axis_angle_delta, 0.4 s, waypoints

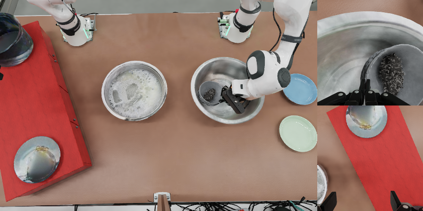R 557 -547 506, 2 -2 -100, -1 -100 2, 87. L 506 335 111, -11 -34 -93, -74 -60 30, 5. Camera 850 1 1046, -33 0 -95, 2 100 -1

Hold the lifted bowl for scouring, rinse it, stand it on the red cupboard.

right position: -1.7 7.2 -2.0; rotation: 1.00 0.03 0.05 3.2; gripper: 3.6
left position: -0.3 0.2 3.8; gripper: 0.0
